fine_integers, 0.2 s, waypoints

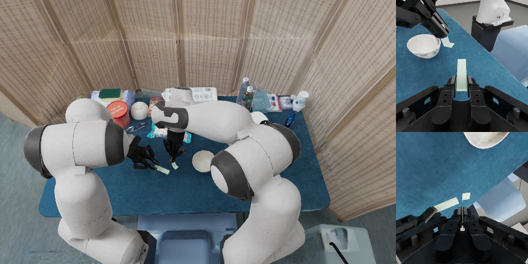R 351 75 168, -53 15 -84, -61 -75 26, 2. L 343 165 107, -31 -76 -57, -93 38 0, 18. Camera -89 -47 1122, 52 1 -85, 3 -100 1
35125,7510,16754,27440,-10875,-8773,197,34280,16466,10739,12625,-18732,6577,1752

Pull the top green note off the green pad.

35545,6923,16754,27449,-10909,-8747,0,34167,16433,10776,12678,-18749,6669,33
